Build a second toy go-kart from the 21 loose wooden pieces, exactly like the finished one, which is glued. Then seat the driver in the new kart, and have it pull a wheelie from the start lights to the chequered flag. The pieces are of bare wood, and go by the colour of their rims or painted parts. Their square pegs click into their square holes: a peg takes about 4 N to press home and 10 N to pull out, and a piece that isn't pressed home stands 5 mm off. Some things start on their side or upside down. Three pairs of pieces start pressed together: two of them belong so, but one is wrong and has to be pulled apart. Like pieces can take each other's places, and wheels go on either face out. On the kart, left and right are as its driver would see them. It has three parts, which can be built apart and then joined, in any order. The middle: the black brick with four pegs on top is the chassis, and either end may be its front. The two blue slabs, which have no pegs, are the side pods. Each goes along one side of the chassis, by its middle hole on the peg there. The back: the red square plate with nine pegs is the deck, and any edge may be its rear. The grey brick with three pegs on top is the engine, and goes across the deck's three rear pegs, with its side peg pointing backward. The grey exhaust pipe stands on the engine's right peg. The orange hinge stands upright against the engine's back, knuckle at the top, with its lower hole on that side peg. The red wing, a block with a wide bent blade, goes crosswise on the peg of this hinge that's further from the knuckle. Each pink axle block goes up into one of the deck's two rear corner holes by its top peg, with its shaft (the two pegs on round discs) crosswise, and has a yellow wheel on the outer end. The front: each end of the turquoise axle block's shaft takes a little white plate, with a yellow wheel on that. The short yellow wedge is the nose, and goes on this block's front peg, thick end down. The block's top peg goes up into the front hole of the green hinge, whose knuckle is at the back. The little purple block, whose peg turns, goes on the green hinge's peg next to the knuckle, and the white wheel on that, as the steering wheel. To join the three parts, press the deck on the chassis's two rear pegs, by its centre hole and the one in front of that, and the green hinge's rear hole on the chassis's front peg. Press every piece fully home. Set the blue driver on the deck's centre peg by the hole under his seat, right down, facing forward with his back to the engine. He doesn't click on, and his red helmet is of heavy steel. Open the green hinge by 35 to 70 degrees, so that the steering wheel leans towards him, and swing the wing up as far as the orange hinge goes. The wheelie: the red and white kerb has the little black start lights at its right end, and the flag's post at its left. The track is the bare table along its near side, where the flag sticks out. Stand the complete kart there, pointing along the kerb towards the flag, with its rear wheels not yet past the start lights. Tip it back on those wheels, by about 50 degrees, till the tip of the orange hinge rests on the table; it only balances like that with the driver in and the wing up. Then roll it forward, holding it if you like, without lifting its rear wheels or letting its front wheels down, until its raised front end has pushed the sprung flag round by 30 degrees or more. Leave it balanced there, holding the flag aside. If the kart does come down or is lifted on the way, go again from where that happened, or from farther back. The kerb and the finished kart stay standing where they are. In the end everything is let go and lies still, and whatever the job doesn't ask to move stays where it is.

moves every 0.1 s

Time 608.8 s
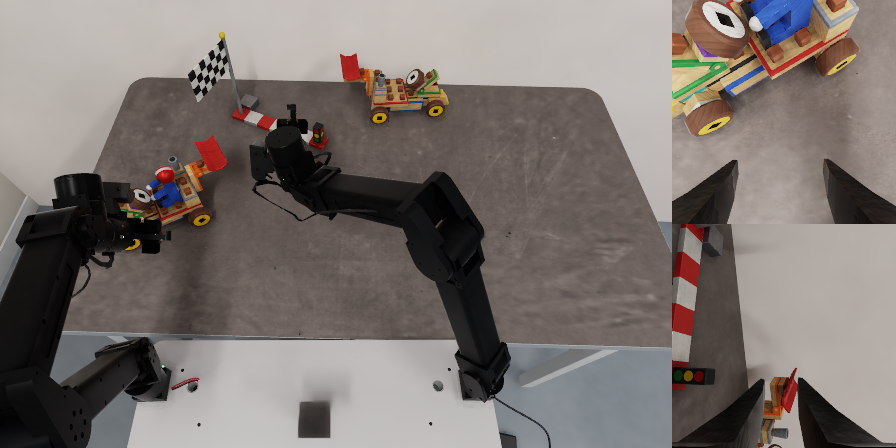C558 R478662416488524596508404525019 L404678354498587549600504498050

R526493508496503503500 L494503503501495501500
R523497503495502503500 L494504503501496502505
R527499501493502503500 L493505503502495502505
R538495505493504504500 L492506504502494502500
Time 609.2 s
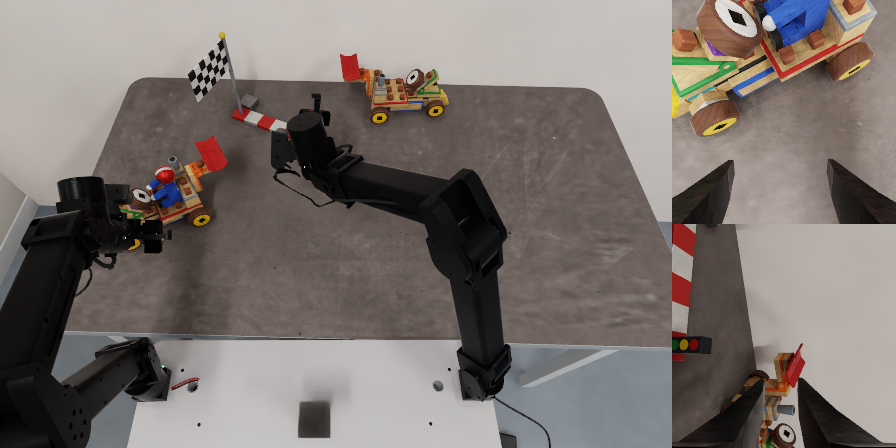C558 R489660419491531595513406532019 L403680355495586550600505502054

R527495504496503503500 L494503503502496501500
R524499500495502503500 L494504503502496501505
R528500497493503504500 L494505503502495501505
R538497499492505506500 L493505503502494501500
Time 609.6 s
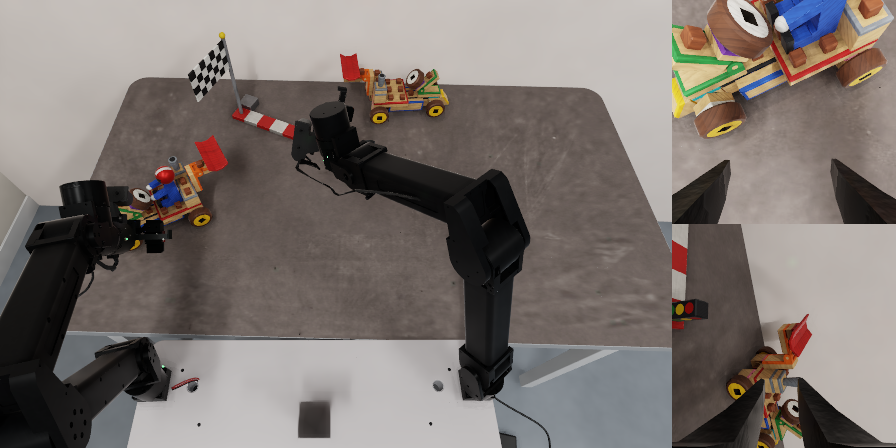C558 R498660419493536593517409537019 L402682355493585552600505506059

R526497500495504504500 L494503502502495501500
R524500496495503504500 L494503502502495501505
R529501493493503505500 L493504503502495502505
R538498494492505506500 L492505503502494502500
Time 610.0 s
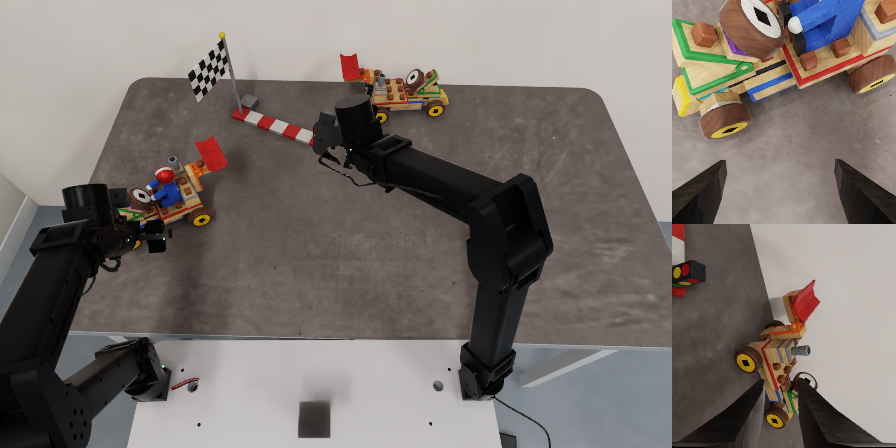C558 R512659418497544590526413543019 L400684356489584553599505512064

R525498496495504504500 L494503502502496501500
R522501492494503505500 L494503502502496501500
R528503488493504506500 L493504502503495501500
R538500487493506507500 L492505502503494501500
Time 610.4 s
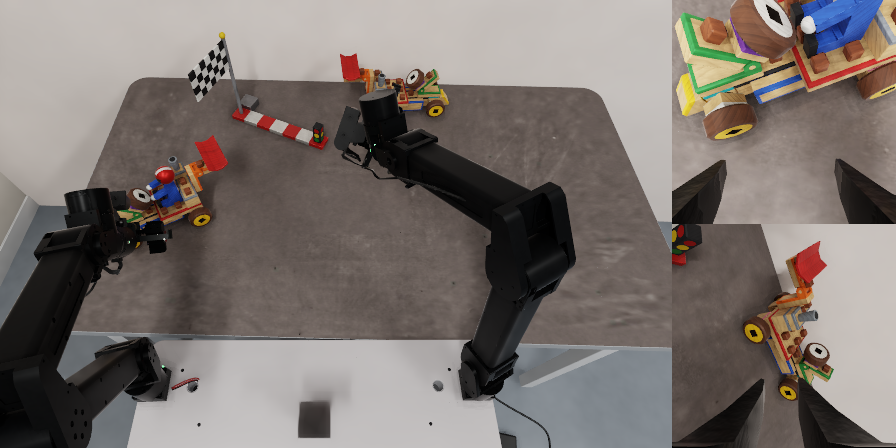C558 R521660416499550587532418548019 L399685356487583555599505516064

R524499492495504505500 L494503502502495502500
R521501489494504505500 L494502502502495502507
R526502484493505506500 L493504502502495501507
R535501482493507507500 L492505502503494501500
